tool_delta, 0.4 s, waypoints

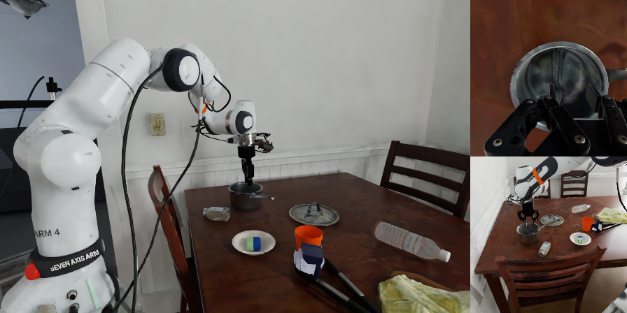R 48 380 1100, 5 100 -1, 18 -2 -98, 47. Camera 494, -1 23 97, 100 3 0

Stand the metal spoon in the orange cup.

R504491505497501500499
